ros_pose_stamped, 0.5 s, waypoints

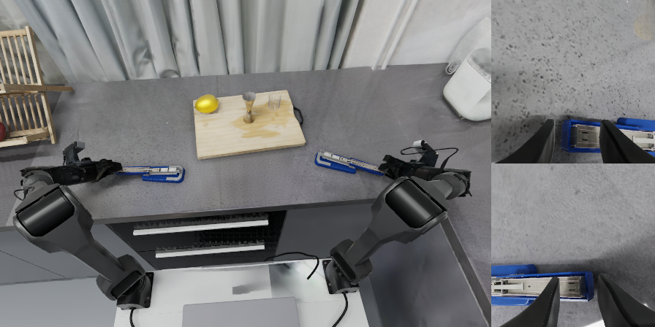R 268 -481 36, 64 23 -74, -36 -76 -55, 31. L 336 379 36, 56 -48 -68, -4 -83 56, 33. Camera -177 -13 781, 56 -3 -83, -7 -100 -1
right_pose: {position: {x: 0.2681, y: -0.4815, z: 0.0365}, orientation: {x: -0.891, y: 0.275, z: -0.291, w: 0.216}}
right_gripper: {position: 0.0307}
left_pose: {position: {x: 0.3356, y: 0.3787, z: 0.0355}, orientation: {x: 0.913, y: 0.066, z: 0.284, w: 0.284}}
left_gripper: {position: 0.0329}

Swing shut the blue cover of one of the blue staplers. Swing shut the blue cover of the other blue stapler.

right_pose: {position: {x: 0.2761, y: -0.4742, z: 0.0209}, orientation: {x: -0.894, y: 0.258, z: -0.276, w: 0.243}}
right_gripper: {position: 0.0320}
left_pose: {position: {x: 0.3347, y: 0.3682, z: 0.0222}, orientation: {x: 0.916, y: 0.057, z: 0.261, w: 0.300}}
left_gripper: {position: 0.0333}
